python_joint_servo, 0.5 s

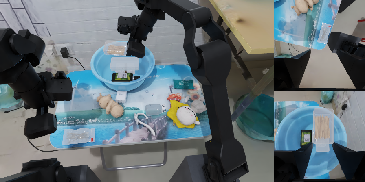R joints 19 130 123 -66 -22 -61, 457 -3 137, 14 44 -89, 99 -14 9, 51. L joints 1 68 59 -82 0 77, 169 232 148, -1 0 -100, -97 -24 1, 73. Camera -97 9 578, 61 -4 -79, -8 -100 -1
right.servo_j([0.335, 2.264, 2.142, -1.146, -0.384, -1.059])
right.gripper.move(0.051)
left.servo_j([0.013, 1.180, 1.027, -1.429, 0.004, 1.340])
left.gripper.move(0.073)

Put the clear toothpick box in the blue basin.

right.servo_j([0.368, 2.323, 2.217, -1.135, -0.383, -1.011])
right.gripper.move(0.045)
